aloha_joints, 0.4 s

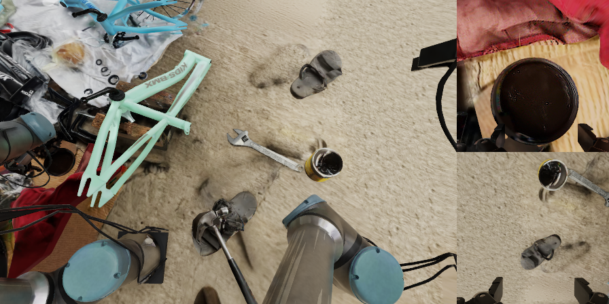R joints 44 -127 111 -95 -70 -40, 374 -362 432, 49 -1 -87, 3 100 1, 88. L joints 125 -74 126 -143 -93 -25, 314 663 16, 5 -2 -100, -86 50 -5, 88. Camera 86 7 762, 33 2 -94, 2 -100 -1
[2.178, -1.292, 2.197, -2.498, -1.615, -0.436, 1.00, 0.769, -2.221, 1.935, -1.659, -1.216, -0.704, 1.00]

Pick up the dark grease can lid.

[2.177, -1.280, 2.198, -2.508, -1.615, -0.437, 1.00, 0.769, -2.221, 1.935, -1.659, -1.216, -0.704, 1.00]
